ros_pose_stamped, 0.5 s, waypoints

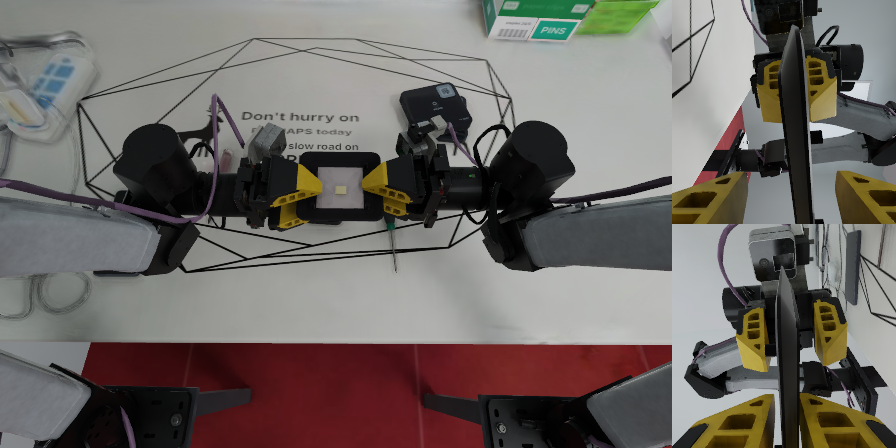R 282 -37 165, -1 100 0, -8 0 -100, 12. L 270 37 160, 0 -100 -2, 0 -2 100, 45. Camera 54 2 555, 41 1 -91, 2 -100 0
right_pose: {position: {x: 0.2823, y: -0.0372, z: 0.1652}, orientation: {x: -0.705, y: 0.024, z: 0.033, w: 0.708}}
right_gripper: {position: 0.0118}
left_pose: {position: {x: 0.2704, y: 0.0372, z: 0.1598}, orientation: {x: 0.714, y: 0.002, z: 0.001, w: 0.700}}
left_gripper: {position: 0.0446}

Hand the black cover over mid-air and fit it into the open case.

right_pose: {position: {x: 0.2785, y: -0.0372, z: 0.1635}, orientation: {x: -0.706, y: 0.003, z: 0.025, w: 0.708}}
right_gripper: {position: 0.0000}
left_pose: {position: {x: 0.2662, y: 0.0857, z: 0.1606}, orientation: {x: 0.715, y: 0.042, z: 0.021, w: 0.697}}
left_gripper: {position: 0.0502}
